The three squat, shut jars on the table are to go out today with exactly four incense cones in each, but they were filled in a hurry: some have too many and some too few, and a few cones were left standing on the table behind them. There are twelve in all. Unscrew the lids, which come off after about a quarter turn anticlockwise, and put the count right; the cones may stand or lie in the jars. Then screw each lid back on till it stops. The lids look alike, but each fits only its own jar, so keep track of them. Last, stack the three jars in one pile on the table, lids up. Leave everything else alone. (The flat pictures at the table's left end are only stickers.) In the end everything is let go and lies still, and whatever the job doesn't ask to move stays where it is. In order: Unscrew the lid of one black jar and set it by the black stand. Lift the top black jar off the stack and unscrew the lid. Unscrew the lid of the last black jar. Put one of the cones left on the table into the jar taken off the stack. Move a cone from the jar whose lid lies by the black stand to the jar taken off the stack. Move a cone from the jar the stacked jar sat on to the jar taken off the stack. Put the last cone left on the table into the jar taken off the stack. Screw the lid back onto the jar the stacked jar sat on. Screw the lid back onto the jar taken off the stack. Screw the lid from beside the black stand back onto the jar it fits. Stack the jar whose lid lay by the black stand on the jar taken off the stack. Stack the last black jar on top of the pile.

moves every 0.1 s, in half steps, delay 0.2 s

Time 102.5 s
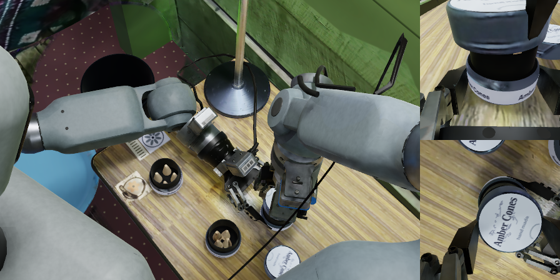C563 R533726326500600500402500520060e557579277 L535738323569527433430500429062e398704349

R499520496
R501516499
R500514500e492500515
R500514500e490500518
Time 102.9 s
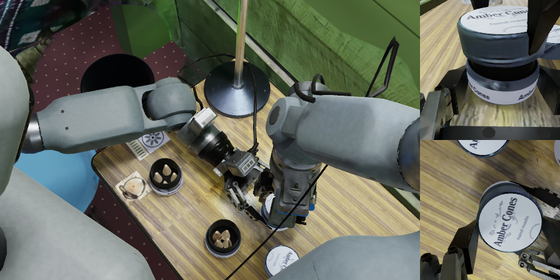C563 R533729326501600500402501520060e556580279 L535738323569527433430500429062e398704349

R501514499
R500512500
R500510500
R500506500500510500500
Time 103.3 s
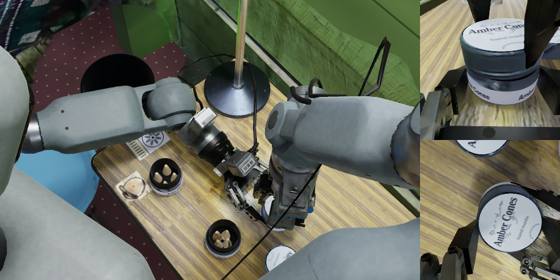C563 R533732326501600500402501520060e555580281 L535738323569527433430500429062e398704349

R500504500500518500500
R501502499500532500500
R501502499500540500500
R501502499500548500500
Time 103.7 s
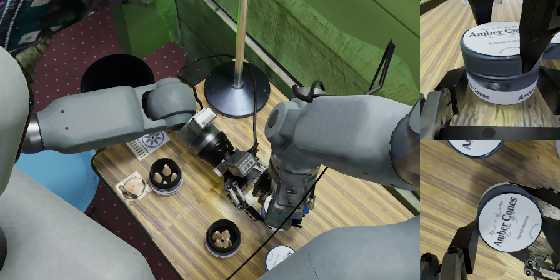C563 R533732326501600500406501533060e556581282 L535738323569527433430500429062e398704349

R501502499500554500500
R501502499500556500500
R501502499500556500500
R501502499499556501500
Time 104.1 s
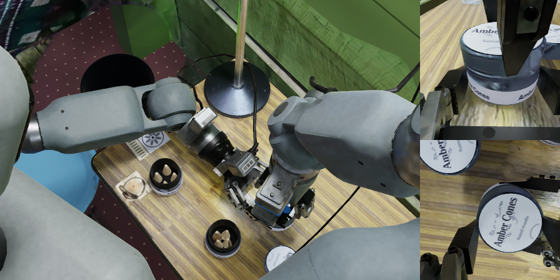C563 R533732326501600500421501561060e556581281 L535738323569527433430500429062e398704349

R500502500499556501500
R500502500500556500500
R501502499500556500500
R501502499500556500500
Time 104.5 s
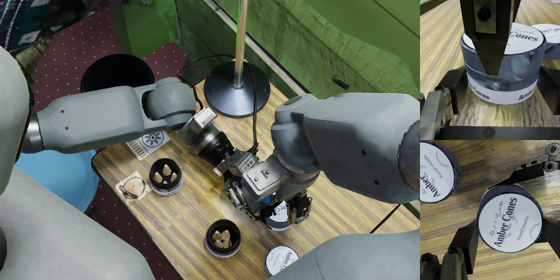C563 R533732326501600500453501588060e558583280 L535738323569527433430500429062e398704349

R500502500500556500500
R500502500500556500500
R500502500500556500500
R500502500500548500500
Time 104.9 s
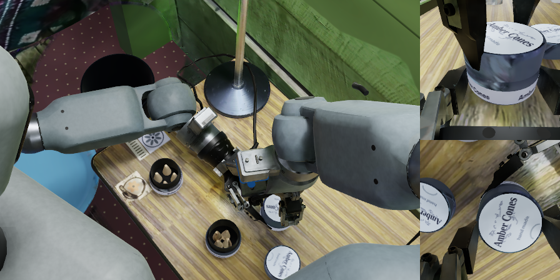C563 R533732326501600500492500600060e561586277 L535738323569527433430500429062e398704349

R500502500500542500500e503502497
R500502500501524501500e496494501
R503500500500506500500
hold
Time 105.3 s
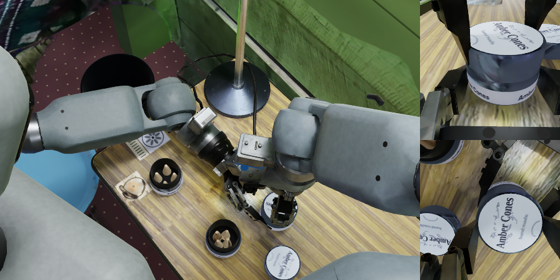C563 R533733326500600499524500597060e563588275 L535738323569527433430500429062e398704349

hold
hold
hold
R501500499500502500518 L500500500499500501517
R501500499500502500518 L500500500500500503517
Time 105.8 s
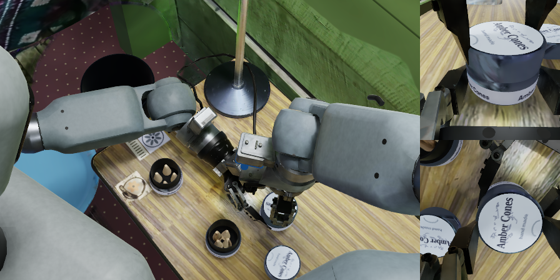C563 R533733326500600500525500597060e563587275 L535738323569527433430500429062e398704349

R500500500500500500514 L500500500501500501514
hold
hold
hold
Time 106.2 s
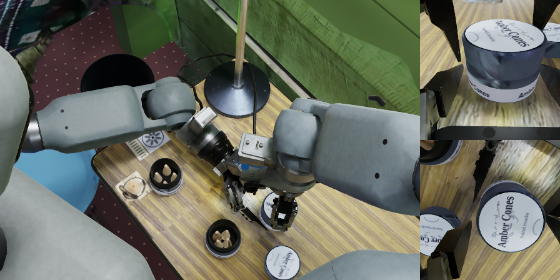C563 R533733326500600499526501597076e563587275 L535738323569528433430500429077e398704349

hold
R499480501 L481490518
R499462501 L461482540
R499460501 L460480545
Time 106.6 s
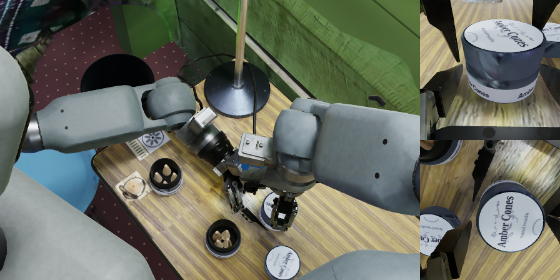C563 R533732326501600499526501597077e562587275 L534738324568528433430500429078e397704349

R497470491501484501500e476460492 L467460520499488499500
R496478481501470501500e475458494 L469438499499480499500
R503486480499478499500 L473448489500486497500
R501492477499480499500 L470450479500484494500
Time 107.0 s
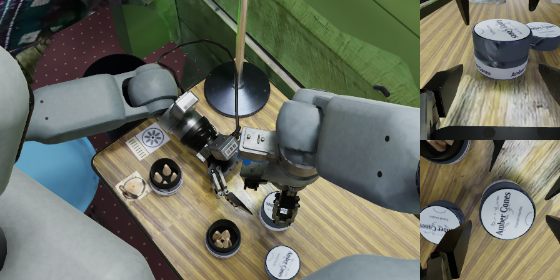C563 R533726326500600500518500598077e560581272 L527734330572529437434499425078e388701350

R499492476500472500500 L457454477500476497500
R498494472499474501500 L451458469499480499500
R499496473497476500500 L452460463499482499500
R499498473499474499500 L445470461499478499500
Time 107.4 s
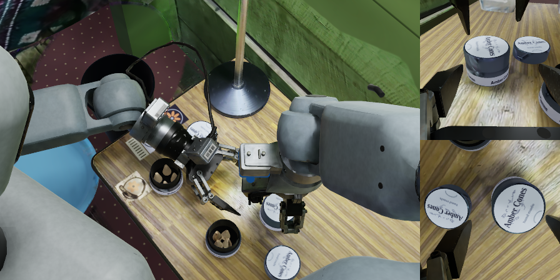C563 R533724322500600500500500600077e557577270 L520726328581529448446500416078e372700344

R498498474500476500500 L443476460499478499500e413476431
R497500470500472500500 L443490457499478499500e417472424
R500502467500466500500 L443500457499476499500
R498504474499476501500 L457506466497484500500
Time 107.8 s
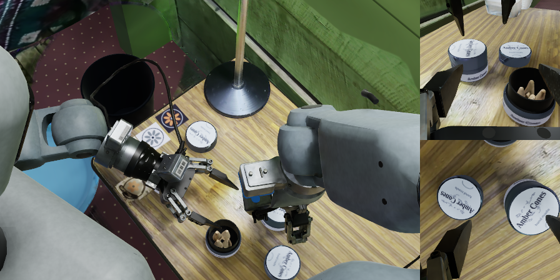C563 R533723317501600500479500598077e556574268 L509721321589528464462501407078e354694331

R498506474499476501500 L466518469497484500500
R500508470500466500500 L467534479501478499500
R497510465499466501500 L468552472499478501500
R495510472499474501500 L481552482497482500500
